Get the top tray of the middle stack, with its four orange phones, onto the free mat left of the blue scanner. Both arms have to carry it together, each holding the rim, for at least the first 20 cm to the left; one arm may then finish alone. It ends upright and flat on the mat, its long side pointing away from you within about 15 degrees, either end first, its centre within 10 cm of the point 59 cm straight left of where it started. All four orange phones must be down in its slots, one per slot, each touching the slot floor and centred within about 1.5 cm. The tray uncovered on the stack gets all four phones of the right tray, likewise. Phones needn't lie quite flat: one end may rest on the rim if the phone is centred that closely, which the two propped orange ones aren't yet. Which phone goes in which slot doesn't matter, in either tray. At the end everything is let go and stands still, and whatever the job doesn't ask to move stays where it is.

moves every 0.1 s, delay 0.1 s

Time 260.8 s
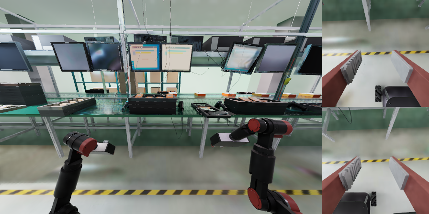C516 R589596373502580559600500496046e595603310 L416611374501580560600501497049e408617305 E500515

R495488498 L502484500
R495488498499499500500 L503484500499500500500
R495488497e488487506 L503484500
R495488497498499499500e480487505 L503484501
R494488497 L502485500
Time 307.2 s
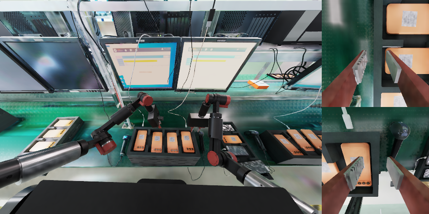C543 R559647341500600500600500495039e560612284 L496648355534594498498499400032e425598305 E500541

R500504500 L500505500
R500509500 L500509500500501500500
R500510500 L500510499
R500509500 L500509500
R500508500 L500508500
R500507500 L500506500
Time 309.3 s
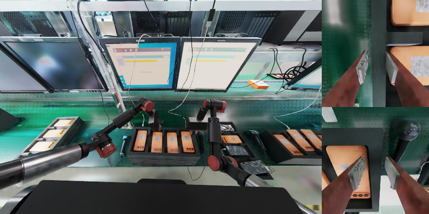C543 R559657342500600500600500496033e560616281 L496659355534594498496499400026e425601303 E500541

R500503500 L500503500
hold
R500501500501500500475 L500500499500500500482
R500501500501500500475 L500501498500500500482
R499500500500500500477 L501501500501500500481
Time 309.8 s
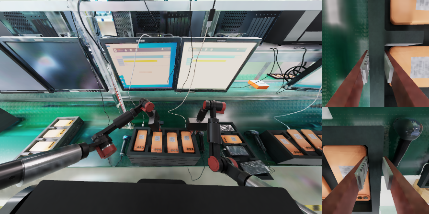C543 R559659342500600501600500496021e561616280 L496660354534594497496498400020e425601302 E500541

R500500500500501500481 L501500500500500500481
R500500500500501500481 L500499500500500500481
R500500501500500500481
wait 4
R498494499 L498495499
R496488498 L497489498
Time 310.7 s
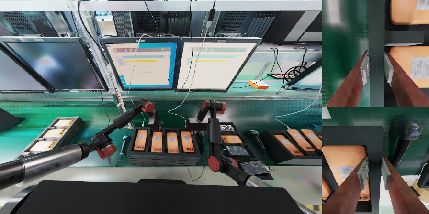C543 R560659342500600501600500496019e561616280 L496660354534594498496499400019e425602302 E500541

R496487497 L496487497
R495487498 L495487497
R496488498 L496488498
R493491497 L493492496
R489494495 L489495494
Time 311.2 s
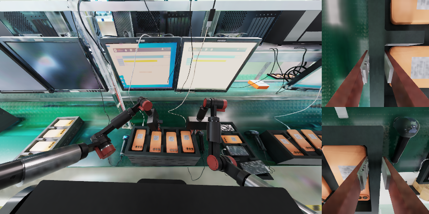C543 R557653340500600500600500496019e559615281 L494655352534594498496499400019e423603302 E500541

R488496494 L488496494
R488496494 L488496494
R488495493 L488496493
R488495493 L487496493
R490496495 L489497494
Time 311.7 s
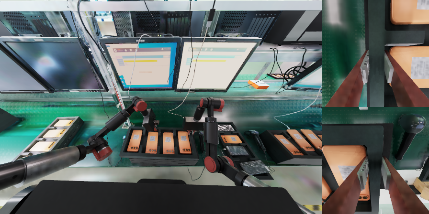C543 R551651337500600500600500496019e555614279 L487653349534594498496499400019e417606301 E500541

R490498495 L489498495
R488499495 L488499495
R487499494 L487500494
R487499494 L487500494
R487500494 L487500494
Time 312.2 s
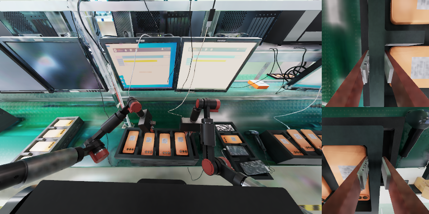C543 R545650334500600500600500496019e551614277 L481652346534594498495499400019e413610299 E500541

R488500494 L487500494
R488499495 L487500494
R487499495 L487500494
R487500495 L487500494
R487500495e500501499 L487500494
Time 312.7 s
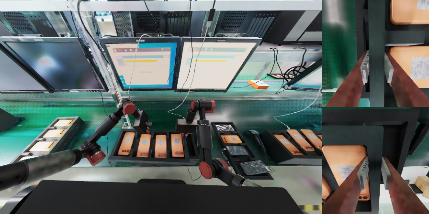C543 R538650331500600500600500496019e548613274 L474652343534594498496499400019e407613297 E500541

R487499495e501501500 L487500494
R488499495 L487500495
R488500495 L487500495
R487500495 L487500494
R486500495 L487500494
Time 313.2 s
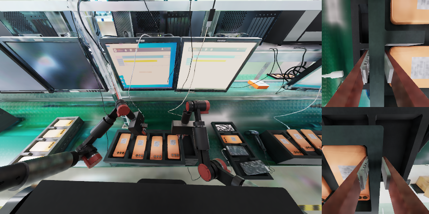C543 R531650328500600499600500496019e546613273 L467652341534594498496499400019e402615295 E500541

R487500495 L486500495
R487499496e501500502 L486500495
R486499496e502500503 L487500496
R487500497 L487500496
R487500497 L486499496
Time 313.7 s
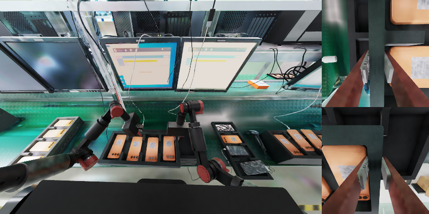C543 R523650326500600499600500496019e544612272 L460652339534594498496499400019e397617293 E500541

R487499497 L487499496
R487499497 L487500496
R487500497e501498503 L487500496
R487500497e503499505 L487500496
R487500497 L487500497
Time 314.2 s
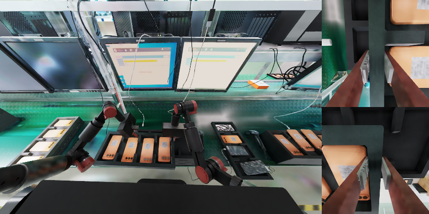C543 R516650324500600499600500496019e542611271 L452652337534594498496499400019e392619291 E500541

R487499498 L487499498
R487499498 L486499498
R486499498 L486500497
R486499499e501496506 L486500497
R487500499e502496508 L487500498
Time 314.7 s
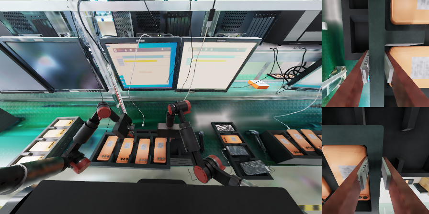C543 R508650323500600499600500496019e540609272 L445652336534594498496499400019e387619288 E500541

R487500499 L487500498
R488499498 L489499497
R488499498500501500505 L489499497
R487500499 L487500498
R487500499e500495506 L486500497
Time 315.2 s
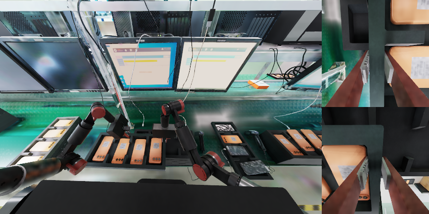C543 R502650323500600499600500496019e539606273 L438652335534594498496499400019e382619286 E500541

R487499498e501495507 L487499497
R491499499 L491500498
R492498499500500500515 L493500498
R491498498500500500515 L491499497
R492493498500499500519 L490499497
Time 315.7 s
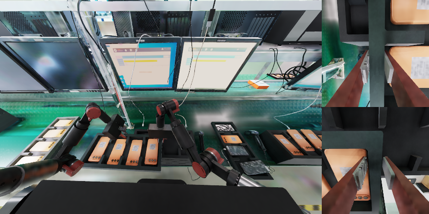C543 R496649322500600500600500495029e538603275 L432652334534594497495499400019e378620284 E500541

R494489498500500500511 L490500498
R495487498e501493508 L491500498
R497492499e503496508 L495499499
R501492499 L493499499
R504488499 L489499498
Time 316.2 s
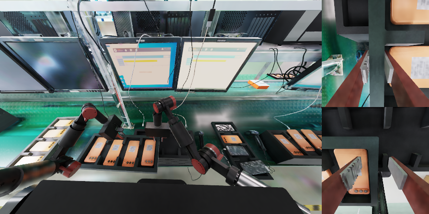C543 R493644321499600500600501495044e537600277 L428652333534594497495499400019e375620283 E500541

R504487499501499500500 L487499497
R503487499 L488500497
R503490499 L491500498
R506493499501500499511 L490499498
R510494500501500499511 L488499498
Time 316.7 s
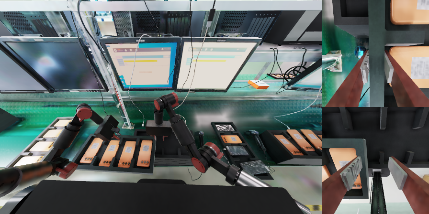C543 R495638321500600501600500495048e537600278 L422652332534594497495499400019e371619280 E500541

R512494500e510506506 L486500498
R512494500501500500500e511507506 L486500498
R513494500 L487499498
R512495500501499500500 L487499497
R512495500502499500500 L486500497
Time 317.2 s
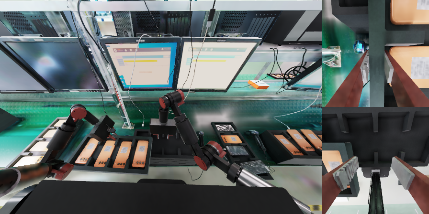C543 R501634321500600504600500495055e541602280 L415651331534594497495499400019e367619278 E500541

R508496500 L491500498e491496496
R508497500501500500509 L492499499e491496497
R511496500501500500509 L488499498
R513496500 L486500498
R514496500 L487500498
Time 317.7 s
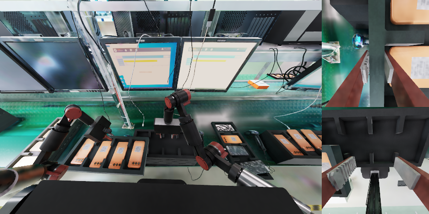C543 R507632321500600506600500495064e544604281 L408651330534594497494499400019e363617276 E500541

R513496500501499500500 L487499498
R513496500502499500500 L486499497
R513496500 L486500497
R513496500501500500500 L487500498
R508497500 L493499499
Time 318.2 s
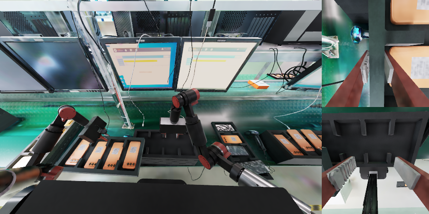C543 R514630321500600508600500495064e547606282 L401651329534594497494499400019e359616273 E500541

R508498499501500500505 L492499498
R512498499501500500505 L488500498
R513498499 L486500498
R514498499 L486499497
R514497499501500499500 L487499497
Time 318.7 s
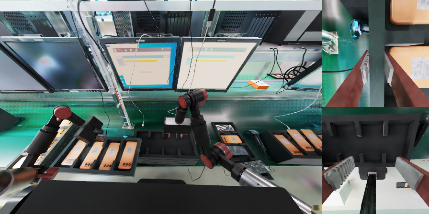C543 R519629320500600510600500495069e551608283 L395651329534594497495499400019e356615271 E500541

R513497499 L487500498
R513498499 L487500498
R514498499501499500500 L486499498
R514498499e504505497 L486499498
R514499499e502505497 L487499497
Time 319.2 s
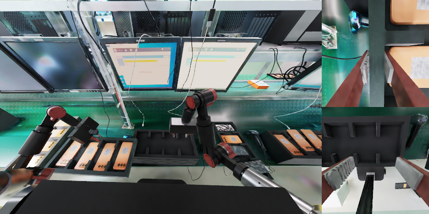C543 R527627320501599512600500495069e555610284 L388651328534594497495499400019e352614268 E500541

R513499498 L487499497
R513499498 L486500498
R514500498501500500500 L486500498
R514500498 L487499497
R514499498 L487499497
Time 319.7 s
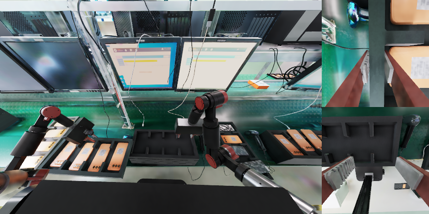C543 R534627319501599513600500495069e558612284 L380651327534594498495499400019e350612266 E500541

R514499498 L486500498
R508500499 L492499499
R508500499 L493499498
R512499498501500500500e503503498 L489500498
R513499498e504504497 L486499498
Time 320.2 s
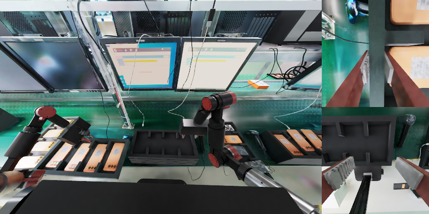C543 R540627318501599513600500495069e562614285 L375651326534594498495499400019e347611264 E500541

R513499498 L487499497
R514499498 L487499497500498500490
R514500498501499500500 L487499497
R514500498 L486500498
R513499497 L486500498
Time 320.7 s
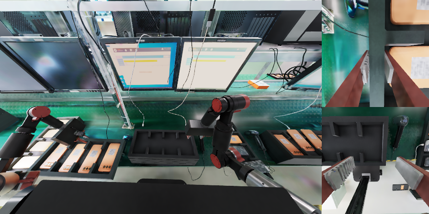C543 R548626317501599515600499496069e564615284 L367651325534594498496500400019e345609262 E500541

R507500498 L493499498
R507500499 L493499498499498500490
R512499498 L488499497499497500490
R513499498501500500500 L486499496500497500490
R513499498 L487500496500497500490
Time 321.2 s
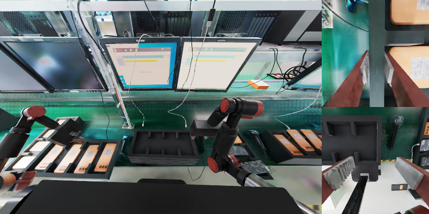C543 R554626316501599515600499496069e560616280 L361651324534594499498499400019e343607261 E500541

R514500497 L487500496499497500490
R513500497 L487499496499497500490
R513499498 L487499496500497500490
R513499498501500500500 L487500496500497500490
R507500499 L493500498
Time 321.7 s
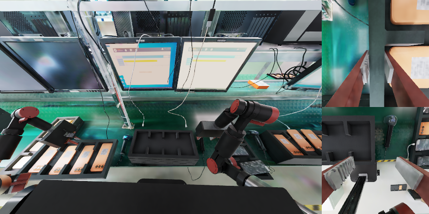C543 R561626315502599516600499496069e559617279 L354651322534594500502500400019e341606258 E500541

R508500499 L493499498499497500490
R512499498e493498497 L489499496499496500490
R513499498e493498497 L487499496500496500490
R512499497 L487499496500496500490
R514500498501501500500 L487500495499496500490
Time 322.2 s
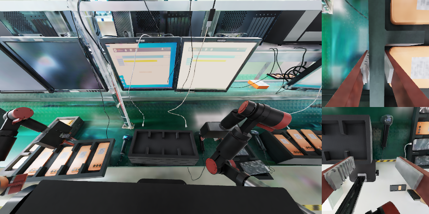C543 R567625313501599516600499496069e557616278 L348651321534594502507500400019e340605256 E500541

R514500498e498499499 L487499496500496500490
R513499498e494497499 L487499496500496500490
R512499498 L488500496499496500490
R508499499 L493500497
R507499499e490496498 L493499497500497500490
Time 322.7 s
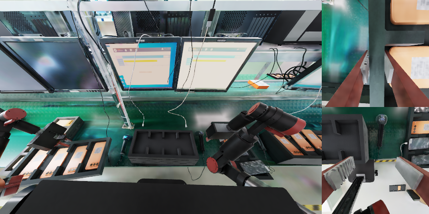C543 R574626312502599517600499495069e558616279 L341651319534594504513499401019e339604254 E500541

R509500498501499500500e487494497 L491499497500497500490
R508500498 L491499497499497500490
R508500499 L492499498
R508499499e490494499 L493499498500497500490
R507499498e484491498 L494499498
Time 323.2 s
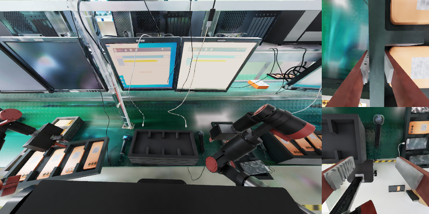C543 R579625311502598518600499495069e557615279 L337651318534594505517499401019e338604253 E500541

R504500498 L494500497500497499490
R505500499 L494499498
R505499500e488492499 L495499498
R504499500e481489497 L496499499499498500490
R502500499 L497499499
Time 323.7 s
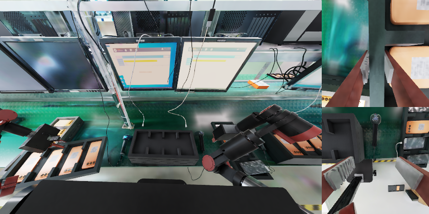C543 R582625311502598518600499495069e552611279 L334651317534594506519500402019e338603253 E500541

R503500499 L497499499
R503500499e490493498 L497499499
R503500499e487491497 L497500499500498500490
R502499499 L497500499
R503499499 L497499498
